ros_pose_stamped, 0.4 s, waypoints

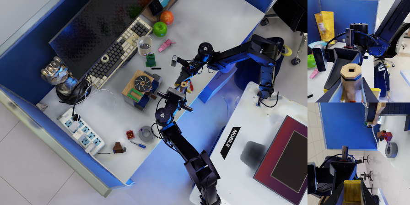R 385 -75 177, 24 97 -1, 1 -1 -100, 23. L 353 -61 203, 1 -100 -2, -100 -1 4, 26. Camera 269 337 1332, 14 -23 -96, -86 -50 0
right_pose: {position: {x: 0.3845, y: -0.0749, z: 0.1769}, orientation: {x: -0.704, y: 0.083, z: -0.090, w: 0.699}}
right_gripper: {position: 0.0230}
left_pose: {position: {x: 0.3530, y: -0.0612, z: 0.2025}, orientation: {x: 0.518, y: -0.492, z: 0.487, w: 0.502}}
left_gripper: {position: 0.0258}

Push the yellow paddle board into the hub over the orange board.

right_pose: {position: {x: 0.3812, y: -0.0742, z: 0.1588}, orientation: {x: -0.712, y: 0.099, z: -0.073, w: 0.691}}
right_gripper: {position: 0.0103}
left_pose: {position: {x: 0.3479, y: -0.0613, z: 0.2296}, orientation: {x: 0.473, y: -0.510, z: 0.517, w: 0.499}}
left_gripper: {position: 0.0120}
